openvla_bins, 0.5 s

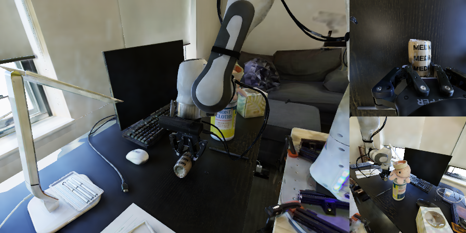R 43 158 677, -3 96 29, -87 -17 46, 43. Camera 483, -5 -90 -44

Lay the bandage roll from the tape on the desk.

128 133 130 128 128 128 8
